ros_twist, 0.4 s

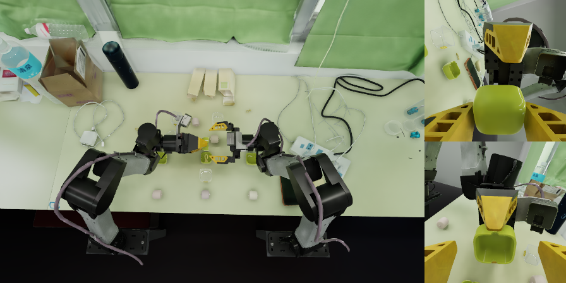R 315 -17 163, -2 100 -1, 96 2 27, 81. L 315 13 152, -1 -100 -2, -23 -1 97, 44. Camera 70 -26 903, 32 1 -95, 1 -100 -1

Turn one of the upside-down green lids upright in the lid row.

right_twist: {linear: {x: 0.000, y: 0.028, z: 0.000}, angular: {x: 0.00, y: 0.00, z: 0.01}}
right_gripper: {position: 0.081}
left_twist: {linear: {x: -0.001, y: 0.001, z: 0.000}, angular: {x: 0.00, y: 0.00, z: 0.00}}
left_gripper: {position: 0.030}
